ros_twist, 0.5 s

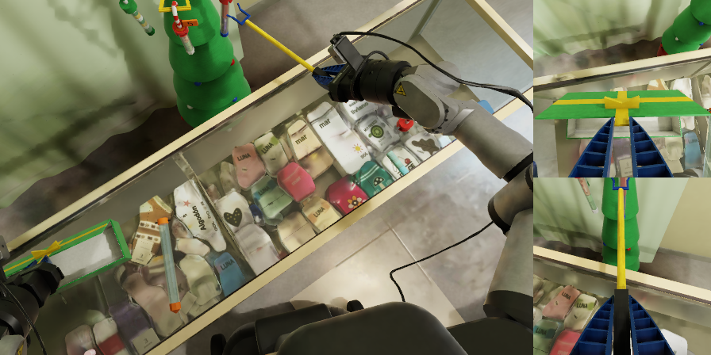R 612 -216 82, 61 45 -65, 59 -81 0, 16. L 320 452 151, 53 10 -84, 20 -98 1, 18. Camera 186 31 910, 25 -6 -97, -25 -97 0

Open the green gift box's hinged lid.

right_twist: {linear: {x: 0.000, y: 0.000, z: 0.000}, angular: {x: 0.00, y: 0.00, z: 0.00}}
right_gripper: {position: 0.000}
left_twist: {linear: {x: 0.052, y: 0.011, z: 0.016}, angular: {x: -0.04, y: 0.25, z: -0.01}}
left_gripper: {position: 0.016}
